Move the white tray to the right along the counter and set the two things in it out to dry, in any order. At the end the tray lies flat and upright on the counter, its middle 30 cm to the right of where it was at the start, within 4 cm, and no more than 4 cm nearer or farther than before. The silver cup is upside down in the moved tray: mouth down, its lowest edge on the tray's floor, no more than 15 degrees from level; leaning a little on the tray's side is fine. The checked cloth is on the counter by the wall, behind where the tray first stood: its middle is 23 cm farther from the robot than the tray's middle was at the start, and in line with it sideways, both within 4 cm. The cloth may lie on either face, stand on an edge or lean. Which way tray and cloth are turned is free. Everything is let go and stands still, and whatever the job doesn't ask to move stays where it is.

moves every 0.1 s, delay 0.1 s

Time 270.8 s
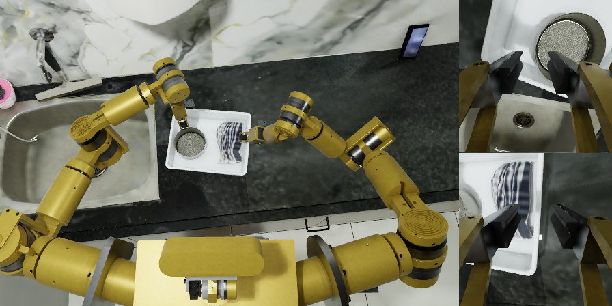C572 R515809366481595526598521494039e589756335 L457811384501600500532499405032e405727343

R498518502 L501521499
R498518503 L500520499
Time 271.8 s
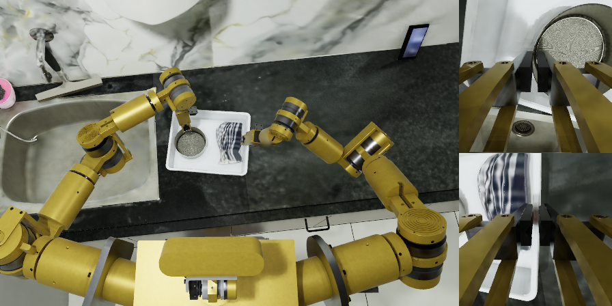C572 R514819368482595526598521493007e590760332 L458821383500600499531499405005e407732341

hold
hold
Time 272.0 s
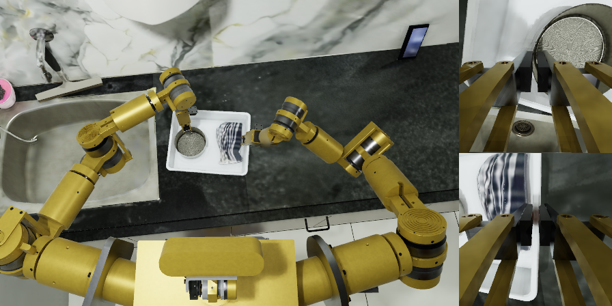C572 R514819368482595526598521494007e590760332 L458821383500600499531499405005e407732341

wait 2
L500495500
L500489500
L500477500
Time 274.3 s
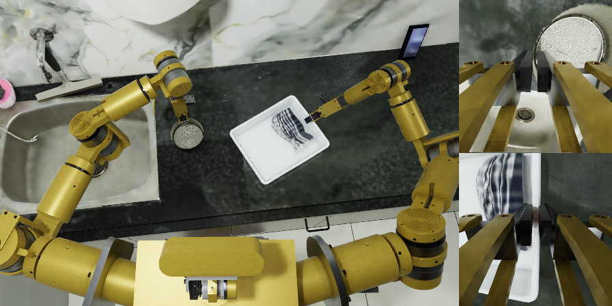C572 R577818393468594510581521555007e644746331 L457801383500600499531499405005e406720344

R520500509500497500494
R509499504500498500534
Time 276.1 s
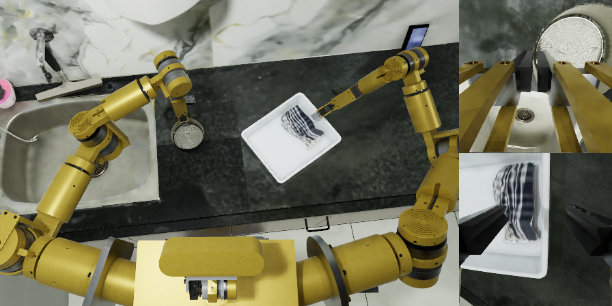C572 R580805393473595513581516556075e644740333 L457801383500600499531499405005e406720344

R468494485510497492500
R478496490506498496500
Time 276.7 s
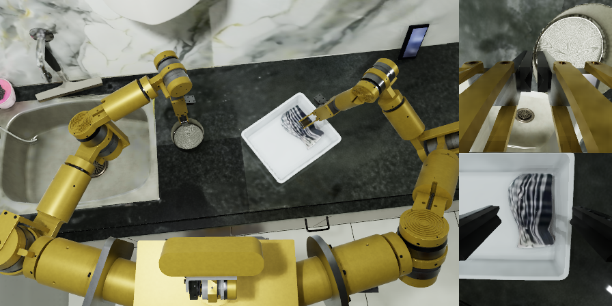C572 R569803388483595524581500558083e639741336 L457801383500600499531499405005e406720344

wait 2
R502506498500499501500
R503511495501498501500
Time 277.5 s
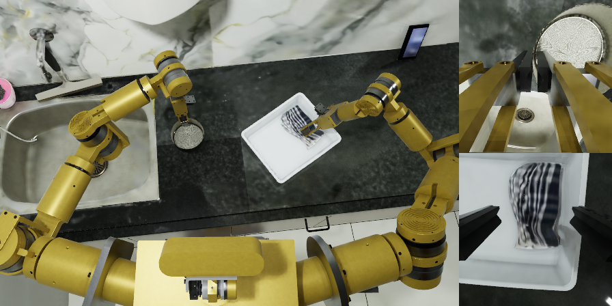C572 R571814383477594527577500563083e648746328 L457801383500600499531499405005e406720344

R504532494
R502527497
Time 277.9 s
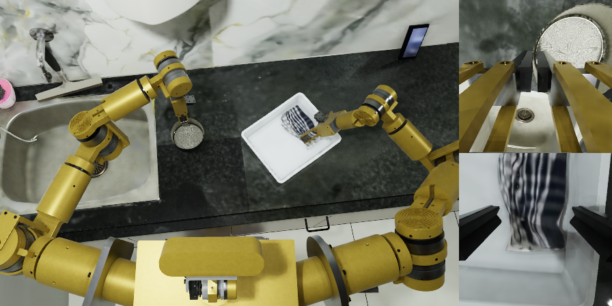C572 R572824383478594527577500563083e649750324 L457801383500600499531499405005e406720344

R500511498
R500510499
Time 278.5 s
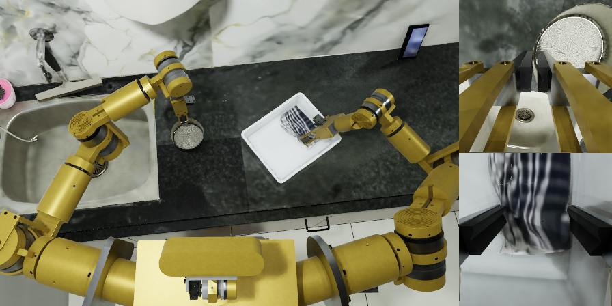C572 R571828383477594527577501564067e650750323 L457801383500600499531499405005e406720344

R501496500500500499482
R501497501500500500488
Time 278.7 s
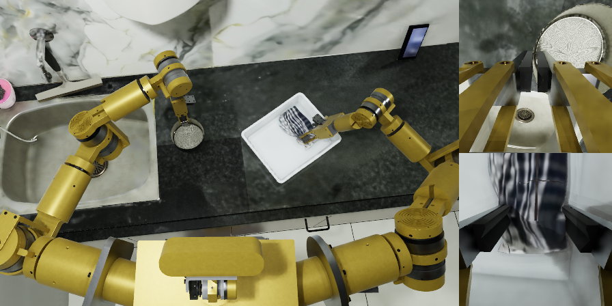C572 R571827383478594526577500564056e650750323 L457801383500600499531499405005e406720344

R499498500500500500488
R500500500500500500494
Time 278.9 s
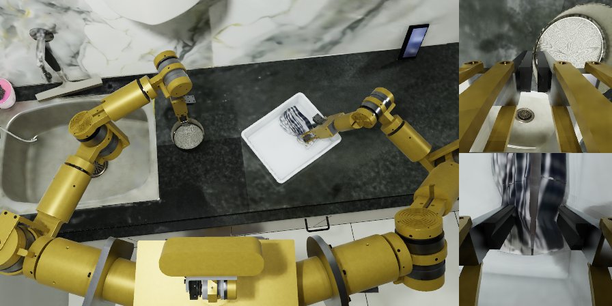C572 R571827382478594526577501564048e650749324 L457801383500600499531499405005e406720344

hold
hold
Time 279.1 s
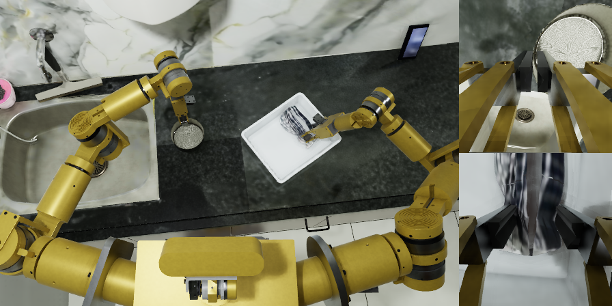C572 R571827383477594527577500564045e650749324 L457801383500600499531499405005e406720344

hold
hold
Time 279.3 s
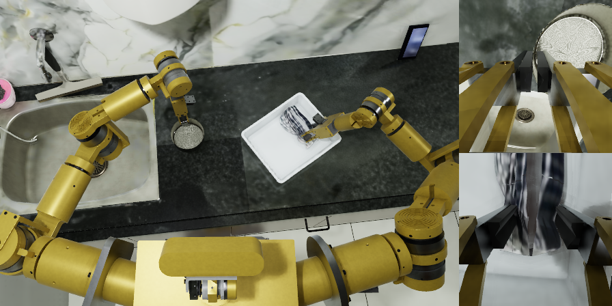C572 R571827383477594527577500564045e650749324 L457801383500600499531499405005e406720344

R500497500500500500488
R500495500500500500488
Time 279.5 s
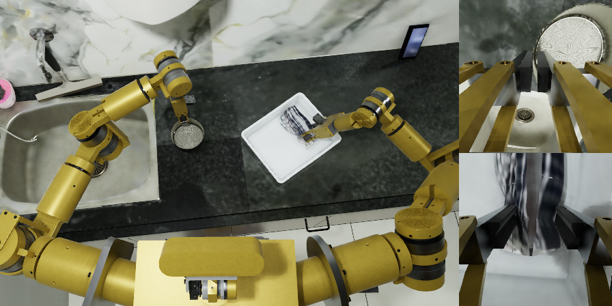C572 R571826382477594526577501564041e650749324 L457801383500600499531499405005e406720344

R500495501500500500477
R500496501500500500484
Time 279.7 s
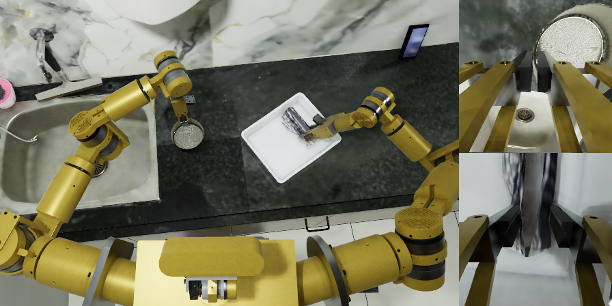C572 R571826382478594526577501564027e650749324 L457801383500600499531499405005e406720344

R500498501501500500473
R500500500501500500481
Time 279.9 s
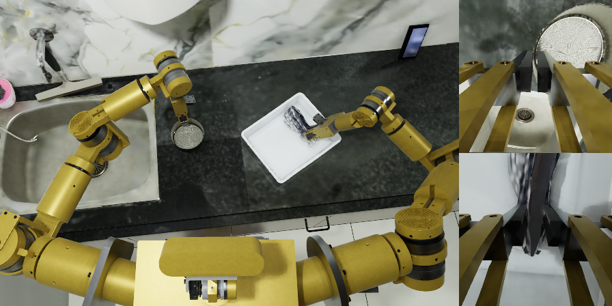C572 R571825382477594526577501564011e650749324 L457801383500600499531499405005e406720344

R500500499500500500489
R500500500500500500490
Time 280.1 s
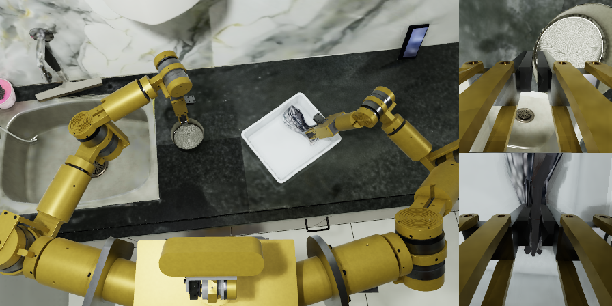C572 R571825382478594526577500564010e650749324 L457801383500600499531499405005e406720344

R500500500500500500490
hold
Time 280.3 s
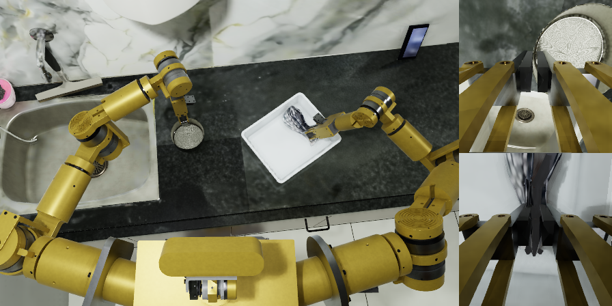C572 R571825382478594526577500564010e650749324 L457801383500600499531499405005e406720344

hold
hold
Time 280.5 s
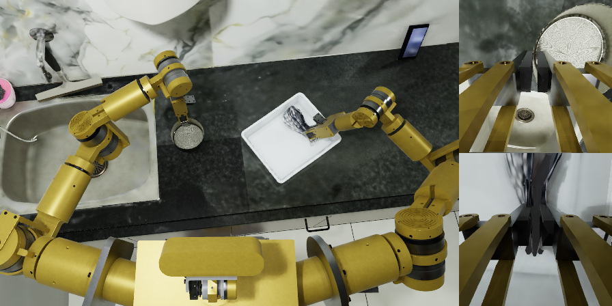C572 R571825382478594526577500564010e650749324 L457801383500600499531499405005e406720344

hold
hold
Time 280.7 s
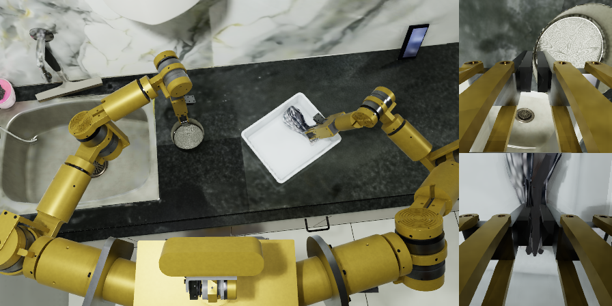C572 R571825382478594526577500564010e650749324 L457801383500600499531499405005e406720344

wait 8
R499493501
R498486502
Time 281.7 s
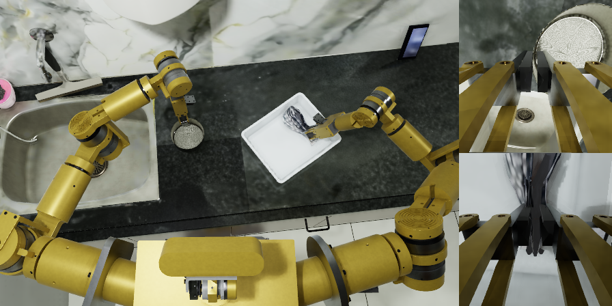C572 R572825382478594526577500564010e650748324 L457801383500600499531499405005e406720344

R494469505
R492456507
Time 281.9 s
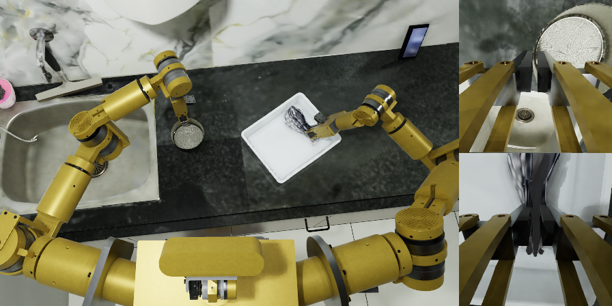C572 R572820382479595525577500564010e649746326 L457801383500600499531499405005e406720344

R489449511
R488447511
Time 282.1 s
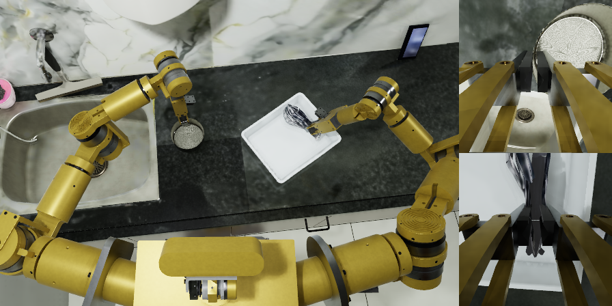C572 R570810383479594525577500564010e646743330 L457801383500600499531499405005e406720344

R478456514502500502490
R470465518503500502490
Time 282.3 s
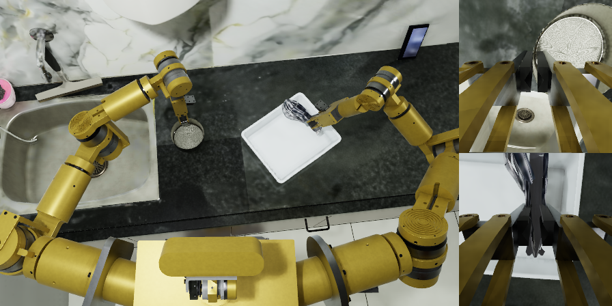C572 R566800386478594526577500564010e641740335 L457801383500600499531499405005e406720344

R455480521504499503490
R441491525504499504490
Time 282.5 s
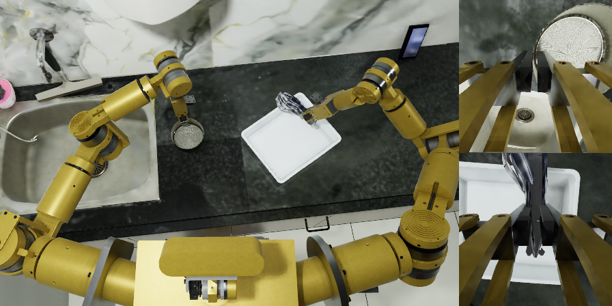C572 R558795391477593529577499564010e634739339 L457801383500600499531499405005e406720344

R435498524504499504490
R433499523505499505490
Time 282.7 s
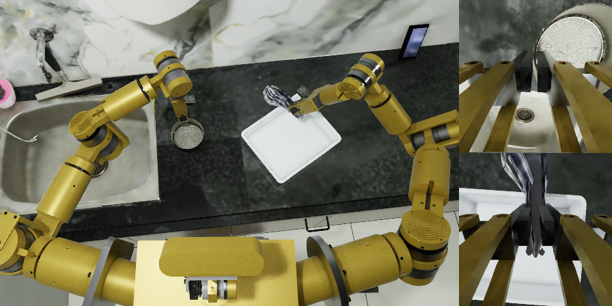C572 R546795397474591532578500563010e624741342 L457801383500600499531499405005e406720344

R434501522504498505490
R434501523504498504490
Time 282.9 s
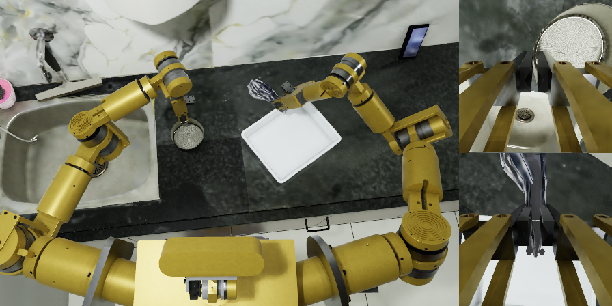C572 R532796402471589535577500564010e614742343 L457801383500600499531499405005e406720344

R434501523504499504490
R434501522504499504490
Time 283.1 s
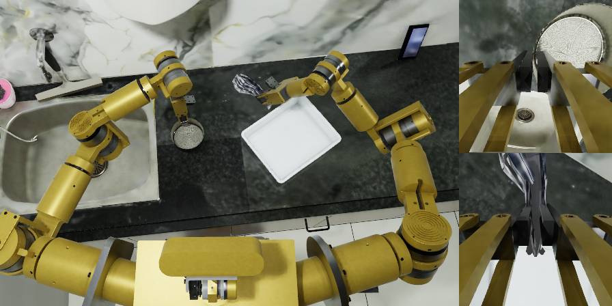C572 R519796408468587538577500564010e604742344 L457801383500600499531499405005e406720344

R435502522504499504490
R436502521504499504490
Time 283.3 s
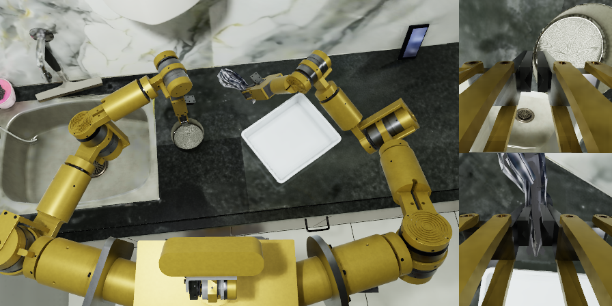C572 R506796414466584541577500564010e593741344 L457801383500600499531499405005e406720344

R446510517503499503490
R454517513502499503490
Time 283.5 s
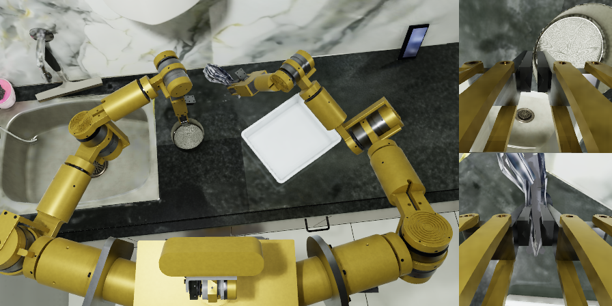C572 R497798417464583543577500564010e586740343 L457801383500600499531499405005e406720344

R466528508
R475534505
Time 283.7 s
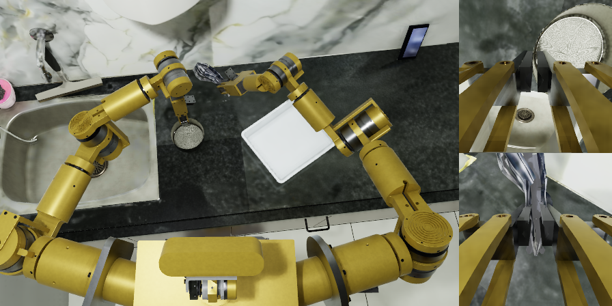C572 R487803422463581545577500564010e577740341 L457801383500600499531499405005e406720344

R484537503
R488537501e484508490
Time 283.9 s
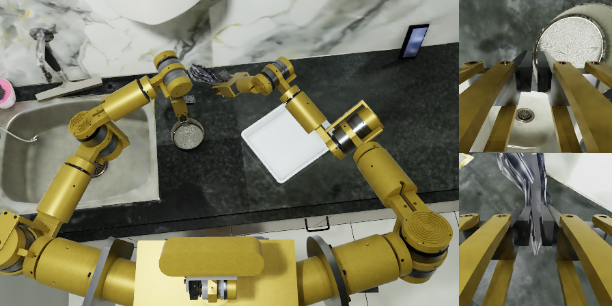C572 R484811423462581545577500564010e573740339 L457801383500600499531499405005e406720344

R493529499e491508492
R496521496
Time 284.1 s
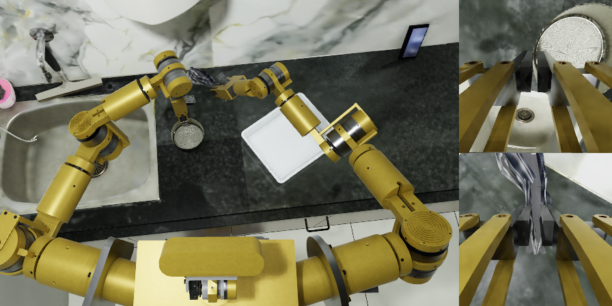C572 R482817424463581545577500564010e570741337 L457801383500600499531499405005e406720344

R500516498
R500513499e501506498
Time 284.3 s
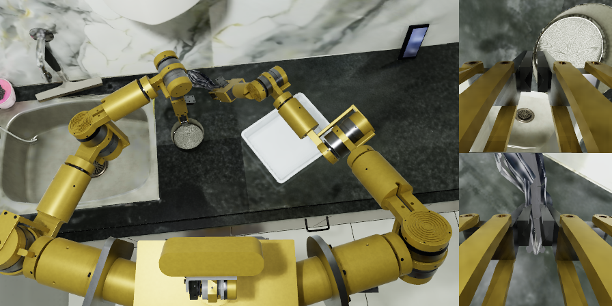C572 R482820424462581545577501564010e569742336 L457801383500600499531499405005e406720344

R500508499500500500540
R499502498500500501540
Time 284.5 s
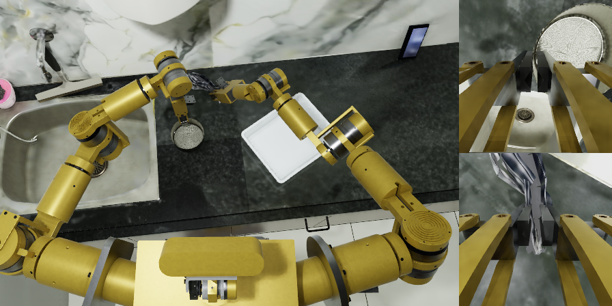C572 R482822424462581545577501564017e569742336 L457801383500600499531499405005e406720344

R500502499500500500540
R500501500500500500535
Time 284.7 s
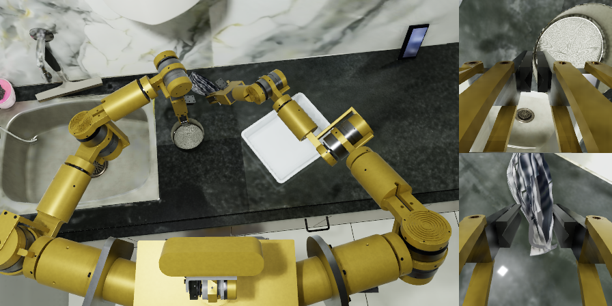C572 R481822423462581544577501564051e569743336 L457801383500600499531499405005e406720344

R500499500500500500521
R501500500500500500510
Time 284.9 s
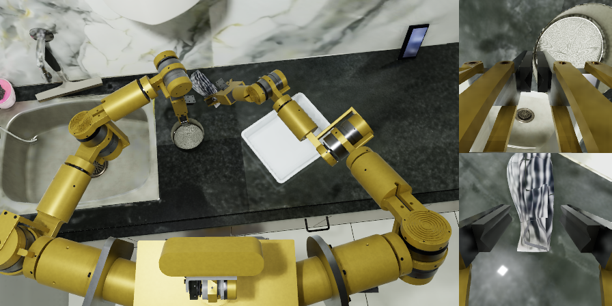C572 R482823423462581544577501564070e569743336 L457801383500600499531499405005e406720344

hold
hold
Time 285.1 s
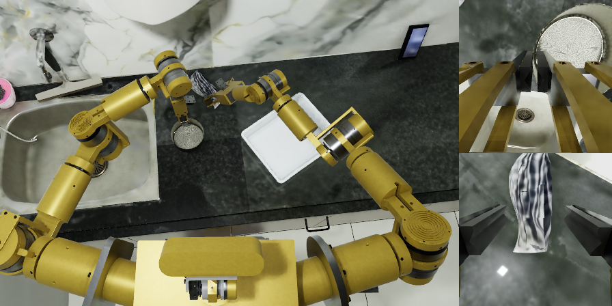C572 R481822423462581545577501564071e569743336 L457801383500600499531499405005e406720344

hold
hold
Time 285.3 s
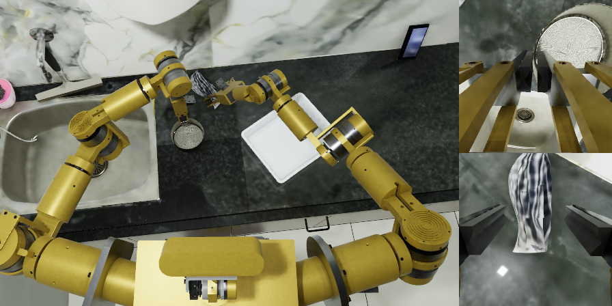C572 R482822423462581545577501564071e569743336 L457801383500600499531499405005e406720344

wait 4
R502493497
R503486495
R509471492
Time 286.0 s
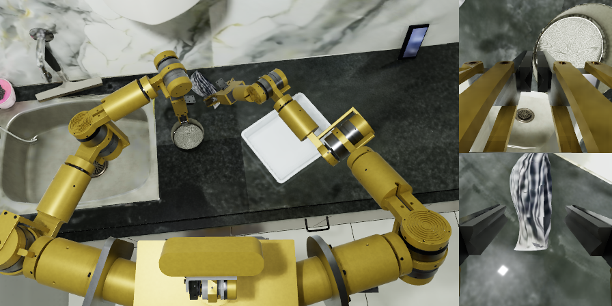C572 R482819422462581544577501564071e571744336 L457801383500600499531499405005e406720344

R514459488
R525459484498500503500
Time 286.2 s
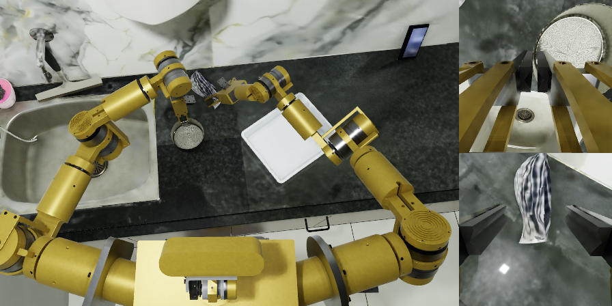C572 R485811418462582544577501564071e576745338 L457801383500600499531499405005e406720344

R532462481496501506500
R547472479492502510500 L506500500500498499496
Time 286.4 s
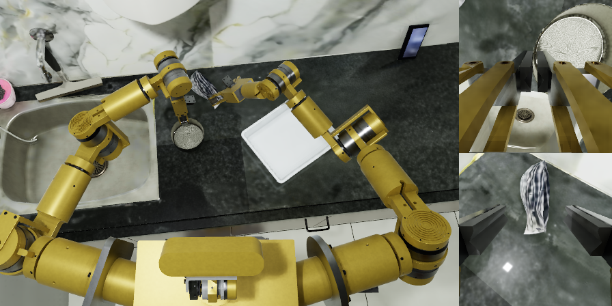C572 R491803413458581541576507564071e586747340 L457801383500600499531499405005e406720344

R558482475489503513500 L512500500501497497496
R567489475488504514500 L525498500501494494496
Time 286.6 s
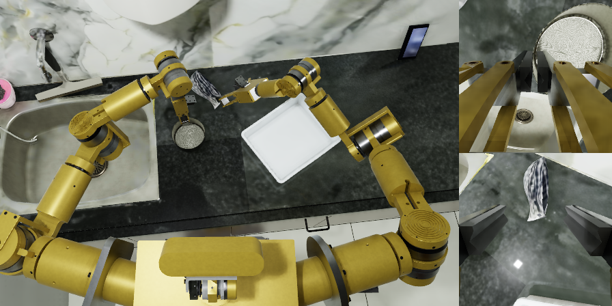C572 R501797406450580534576521562071e599750339 L460801383502600500534499406005e407720344

R567489474487503514500 L536498500501492492496
R567491474487504513500 L550498498502489489496
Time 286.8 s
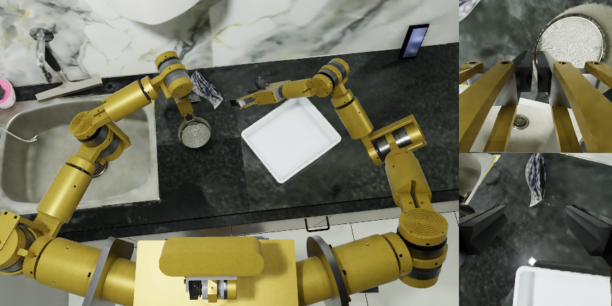C572 R513794400441576526573536558071e615754337 L467800384508600501540498408005e408720343

R566490473487504513500 L558497498502487487496
R567492472487504513500 L560498497502488486496
